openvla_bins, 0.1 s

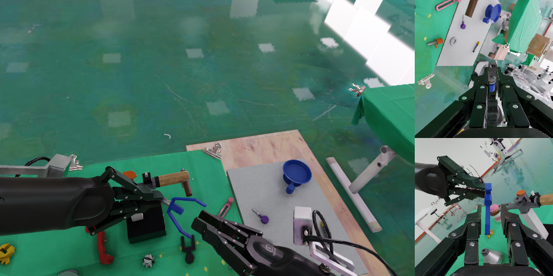R -9 148 453, -86 -44 25, 33 -11 94, 25. L -96 110 463, 72 12 68, 38 -89 -25, 10. Camera 763, 7 -65 -75

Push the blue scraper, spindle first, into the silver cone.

123 125 129 130 132 131 64 128 128 128 128 128 128 0
